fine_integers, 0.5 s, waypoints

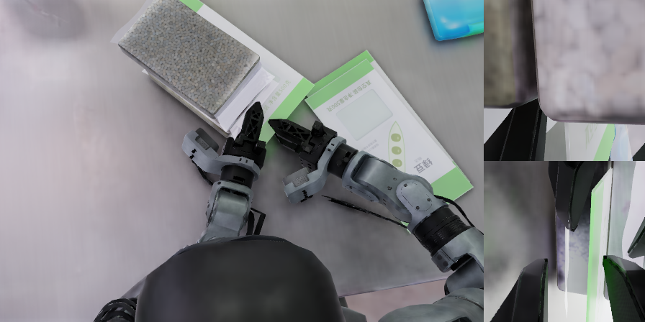R 294 -72 30, 62 72 -32, 25 20 95, 23. L 320 -38 36, 91 -34 -24, 15 -26 95, 32. Camera 111 6 687, 20 -2 -98, -12 -99 0
29386,-7214,3020,8555,21177,15591,2338,31980,-3838,3569,16812,9391,9834,3162

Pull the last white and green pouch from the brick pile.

29708,-6791,3602,8251,21040,15693,2372,31983,-3758,3536,16839,9327,9882,3240
